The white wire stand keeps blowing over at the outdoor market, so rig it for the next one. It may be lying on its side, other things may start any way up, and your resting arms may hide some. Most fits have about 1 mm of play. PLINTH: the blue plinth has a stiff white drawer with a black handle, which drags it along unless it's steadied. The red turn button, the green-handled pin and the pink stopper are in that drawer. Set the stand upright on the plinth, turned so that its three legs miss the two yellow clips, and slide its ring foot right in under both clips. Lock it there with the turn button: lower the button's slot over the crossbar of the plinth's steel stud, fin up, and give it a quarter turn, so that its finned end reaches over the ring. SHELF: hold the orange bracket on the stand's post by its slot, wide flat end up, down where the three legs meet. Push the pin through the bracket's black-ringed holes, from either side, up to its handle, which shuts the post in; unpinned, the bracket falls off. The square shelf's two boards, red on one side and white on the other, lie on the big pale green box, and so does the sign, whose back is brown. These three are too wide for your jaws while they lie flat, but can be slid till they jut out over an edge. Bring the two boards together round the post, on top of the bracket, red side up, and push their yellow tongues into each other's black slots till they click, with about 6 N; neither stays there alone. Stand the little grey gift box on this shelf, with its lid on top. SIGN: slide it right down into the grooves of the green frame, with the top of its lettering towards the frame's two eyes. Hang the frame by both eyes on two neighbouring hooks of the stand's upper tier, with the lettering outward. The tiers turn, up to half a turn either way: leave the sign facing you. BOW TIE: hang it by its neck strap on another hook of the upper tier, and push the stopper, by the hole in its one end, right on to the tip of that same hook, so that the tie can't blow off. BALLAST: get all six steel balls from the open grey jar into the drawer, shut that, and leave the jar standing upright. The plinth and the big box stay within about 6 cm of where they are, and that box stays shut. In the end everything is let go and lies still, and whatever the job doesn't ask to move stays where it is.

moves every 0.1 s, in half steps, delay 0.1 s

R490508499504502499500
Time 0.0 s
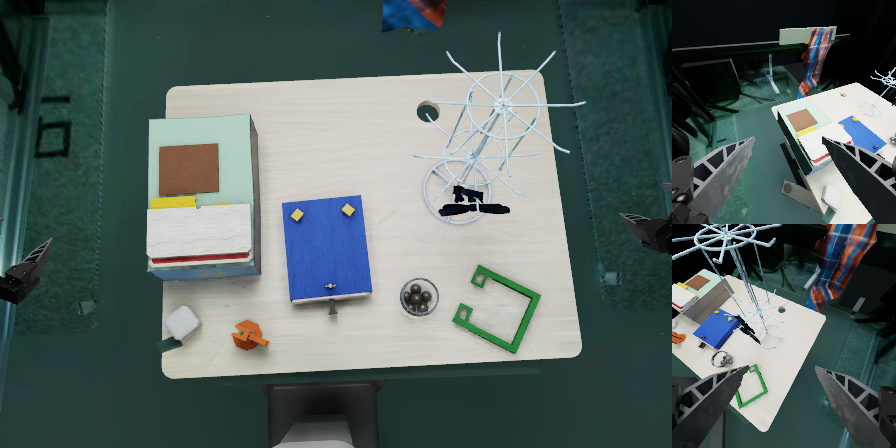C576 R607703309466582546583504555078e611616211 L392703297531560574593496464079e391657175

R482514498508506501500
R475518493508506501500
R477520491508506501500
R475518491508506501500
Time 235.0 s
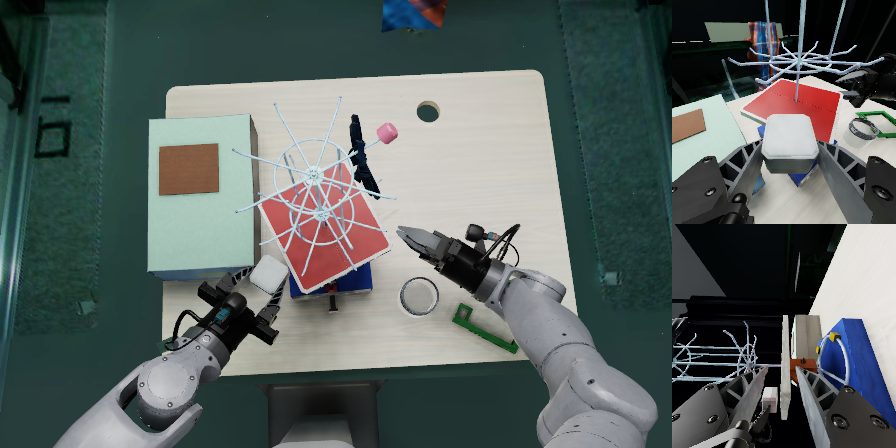C576 R526750309413502549503600501033e576684236 L474745290548549573584499446049e398676190

L533496520e529524502
L524498515
L520498514
L517500510
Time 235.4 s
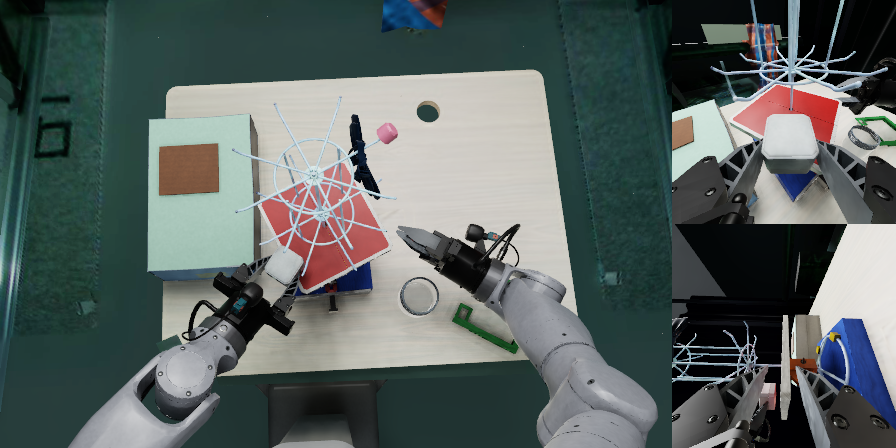C576 R526750309413502549503600501033e576684236 L480744293548549573584499446049e402680191

L513500508
L513500506
L513500508
L513498508
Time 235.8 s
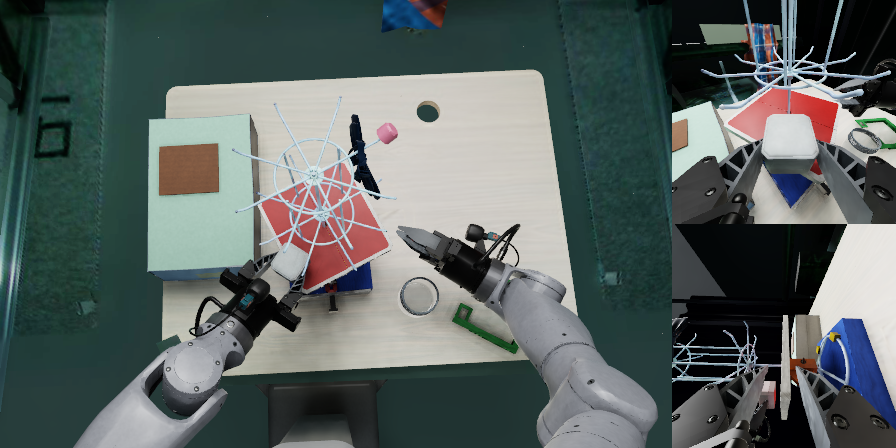C576 R526750309413502549503600501033e576684236 L482744294548549573584499446049e404682192

L511498507
L509500505
L504500503
hold
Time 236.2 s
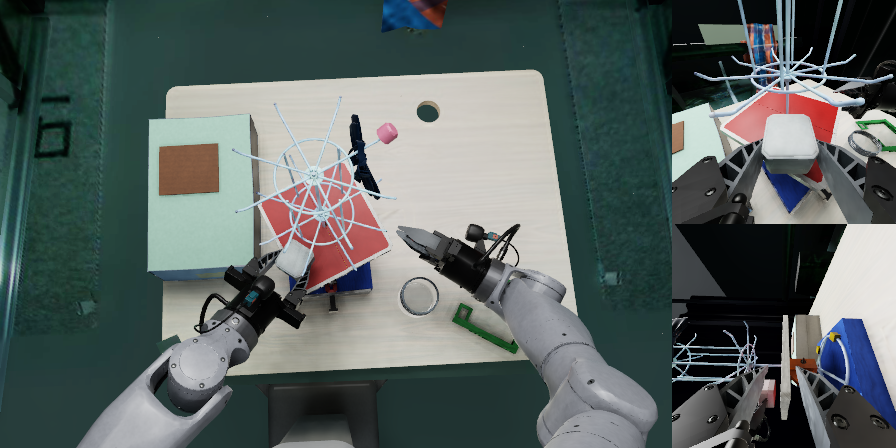C576 R526750309413502549503600501033e576684236 L484744295548549573584499446049e406683193

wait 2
L510504513
L517508520500498500490
L519508522
L516506518
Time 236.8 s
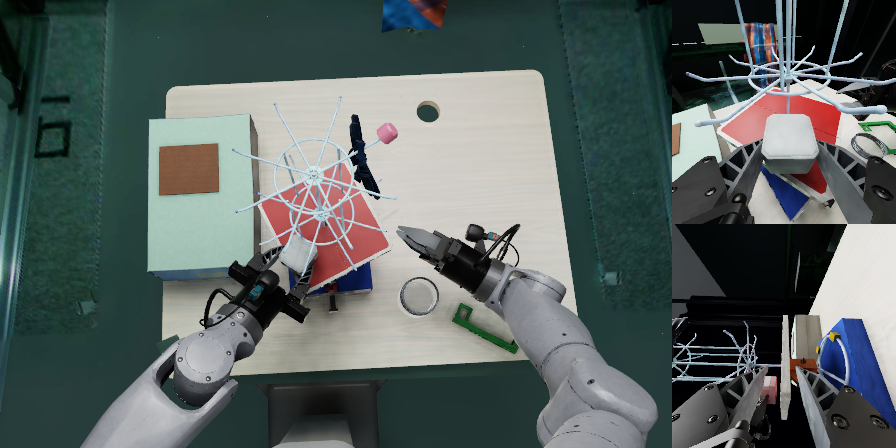C576 R526750309413502549503600501033e576684236 L485745298547549574584499447049e407685195

L512504515
L509504511
L507504507500500502490
L504506503
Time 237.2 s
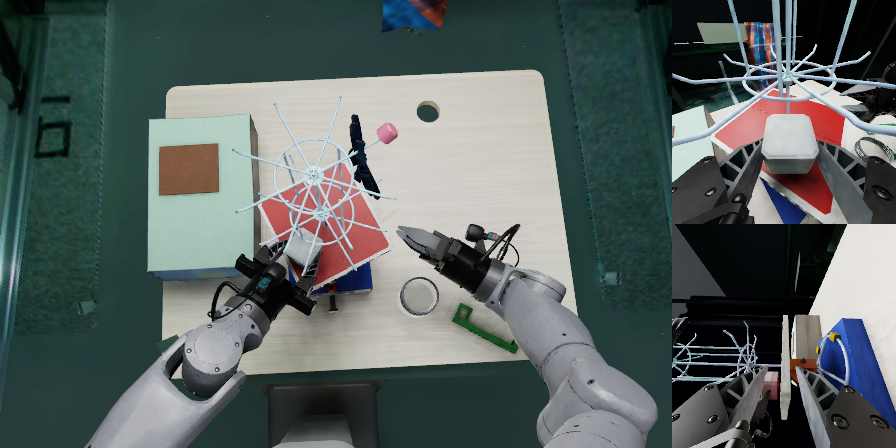C576 R526750309413502549503600501033e576684236 L487746301546549574585500447049e410687197

L504508503
L503510504
L504508501
L504504499
